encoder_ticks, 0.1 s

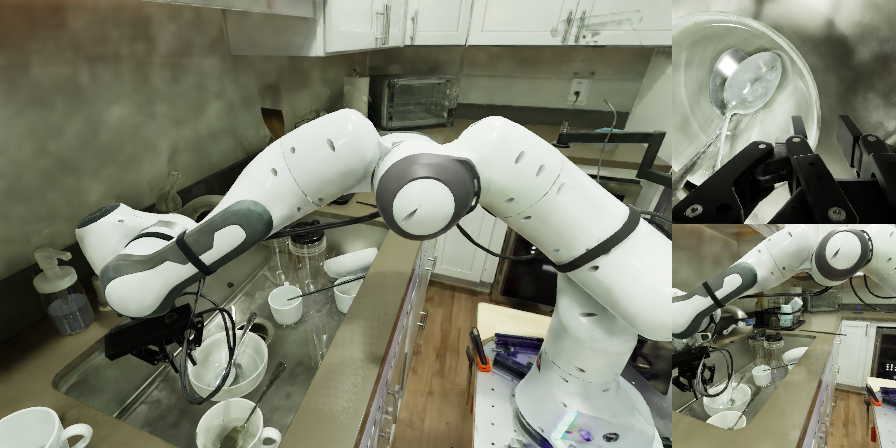R joints 14 55 3 -65 -6 110 66, 694 190 -100, -15 -9 -98, 71 68 -18, 29. Camera 232 539 479, 32 -82 -47, -93 -36 0
2210,2672,2081,1303,1980,3305,2801,29

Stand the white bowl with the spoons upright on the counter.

2207,2686,2080,1262,1981,3371,2801,30
